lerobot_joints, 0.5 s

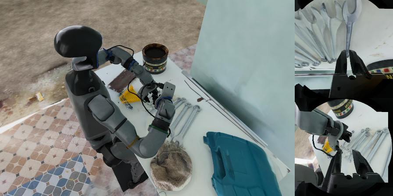R joints -31 -58 2 -20 87 74 15, 256 -97 117, 29 73 -61, 68 -61 -41, 26. L joints -85 28 -90 10 35 -7 -68, 320 5 12, 38 3 -93, -8 100 0, 8. Camera -66 -517 783, 34 53 -78, 84 -54 0
{"right_j1.pos": -31.4, "right_j2.pos": -58.2, "right_j3.pos": 2.0, "right_j4.pos": -19.7, "right_j5.pos": 86.9, "right_j6.pos": 73.7, "right_j7.pos": 15.0, "right_grip.pos": 31, "left_j1.pos": -84.8, "left_j2.pos": 28.3, "left_j3.pos": -90.4, "left_j4.pos": 10.1, "left_j5.pos": 34.6, "left_j6.pos": -6.8, "left_j7.pos": -68.3, "left_grip.pos": 10}

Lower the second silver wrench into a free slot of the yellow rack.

{"right_j1.pos": -31.4, "right_j2.pos": -58.2, "right_j3.pos": 2.0, "right_j4.pos": -19.7, "right_j5.pos": 86.9, "right_j6.pos": 73.7, "right_j7.pos": 15.0, "right_grip.pos": 30, "left_j1.pos": -85.6, "left_j2.pos": 32.6, "left_j3.pos": -87.9, "left_j4.pos": 4.1, "left_j5.pos": 34.2, "left_j6.pos": -4.3, "left_j7.pos": -68.6, "left_grip.pos": 0}
